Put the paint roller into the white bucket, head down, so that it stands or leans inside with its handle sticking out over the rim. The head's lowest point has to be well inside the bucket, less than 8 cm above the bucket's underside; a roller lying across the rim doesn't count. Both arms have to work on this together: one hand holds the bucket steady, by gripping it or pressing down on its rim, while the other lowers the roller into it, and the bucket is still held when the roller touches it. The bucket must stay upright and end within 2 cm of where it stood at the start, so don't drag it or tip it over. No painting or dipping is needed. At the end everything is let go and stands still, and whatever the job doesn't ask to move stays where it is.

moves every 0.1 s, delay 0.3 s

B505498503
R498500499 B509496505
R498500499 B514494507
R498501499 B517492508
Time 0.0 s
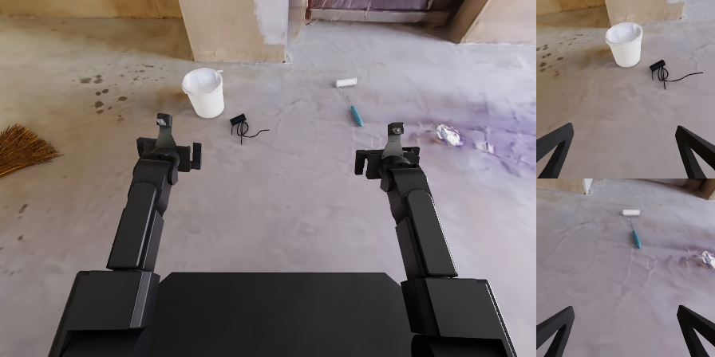C561 R577635348510554584599486497099e580609231 L441631352493552585599515499100e434609234

R498501499 B519491508
B519491508
B519491508
B519491508
B519491508
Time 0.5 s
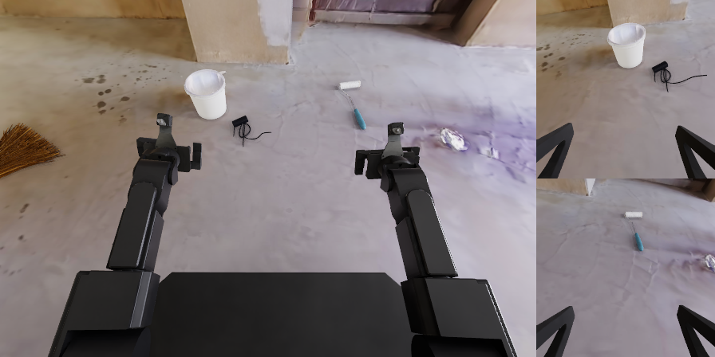C561 R577634348510554584599486497099e580609231 L441631352493552585599515499100e434609234

B519491509
B519491509
B519492508
B518492508
B518492508
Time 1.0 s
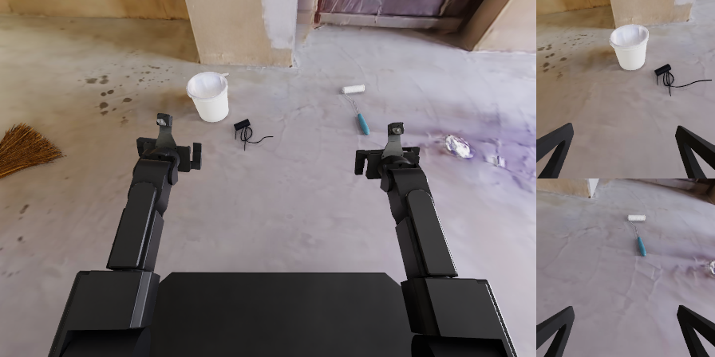C561 R577634348510554584599486497099e580609231 L441631352493552585599515499100e434609234

B518491508
B519491509
B519491509
B519491509
B519491508
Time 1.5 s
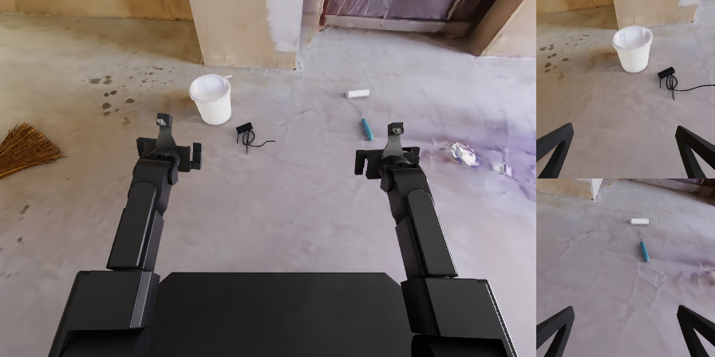C561 R577634348510554584599486497099e580609231 L441631352493552585599515499100e434609234

B519491508
B519491508
B519491508
B519491508
B518491508
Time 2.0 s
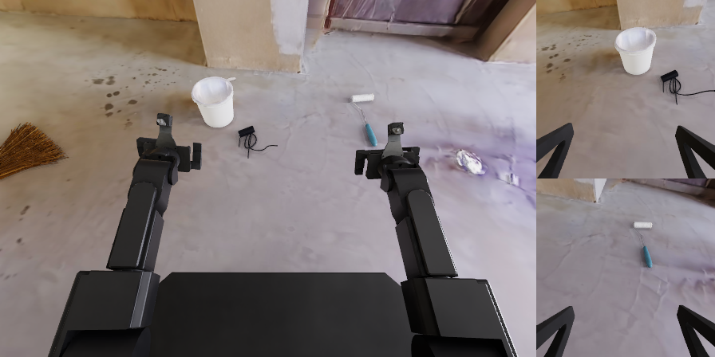C561 R577634348510554584599486497099e580609231 L441631352493552585599515499100e434609234

B518491508
B518491509
B519491509
B519491508
B519491508
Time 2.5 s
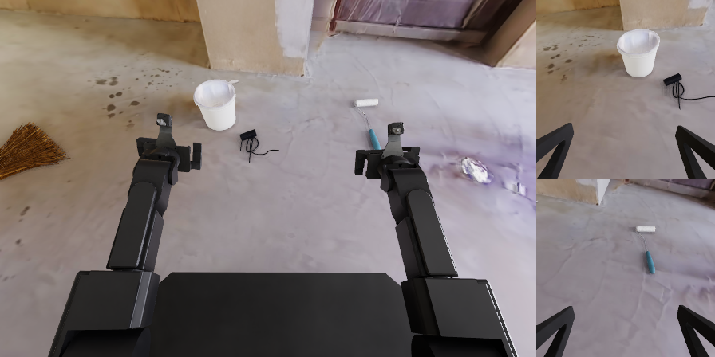C561 R577634348510554584599486497099e580609231 L441631352493552585599515499100e434609234

B519491508
B519491508
B519491508
B519491508
B518491509
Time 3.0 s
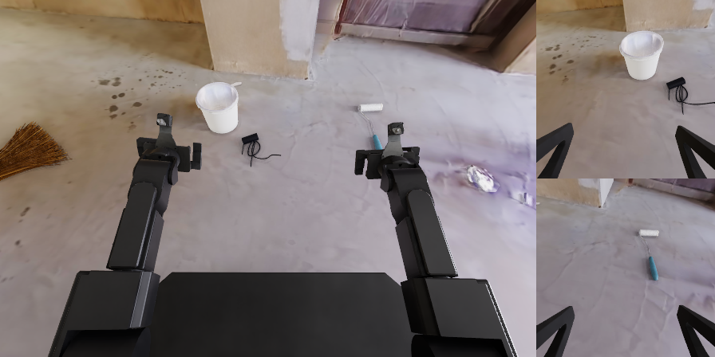C561 R577634348510554584599486497099e580609231 L441631352493552585599515499100e434609234

B518491509
B518491509
B519492508
B519491508
B519491508
